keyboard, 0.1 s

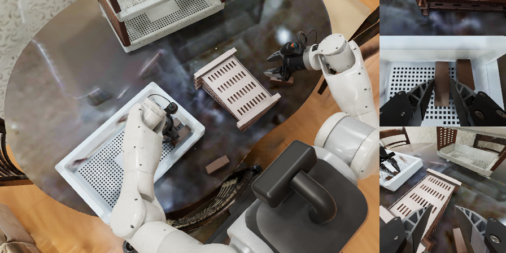R 278 1043 643, -67 70 25, 35 -1 94, 48. L -74 1173 464, 24 94 25, 72 0 -70, 30. Camera 1209, 0 93 37, 100 0 0

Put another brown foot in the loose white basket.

R> d4 f4 w2 l1 L> f1 z15
